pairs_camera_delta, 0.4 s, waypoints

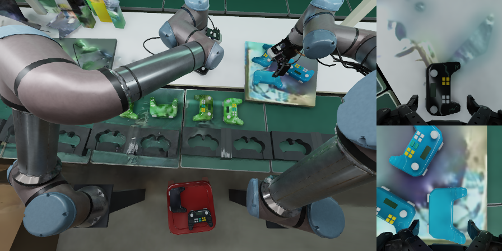R 399 -266 772, -5 33 94, -14 93 -33, 88. L 50 -336 814, 8 20 98, 53 -83 13, 87. Camera 757, 0 -33 -94

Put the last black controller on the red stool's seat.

R: position x=+0 y=+0 z=+0 rotation rx=-0.1 ry=+0.0 rz=+0.0 grip=-1 | L: position x=-3 y=+4 z=+11 rotation rx=-0.3 ry=-0.1 rz=+0.0 grip=-1
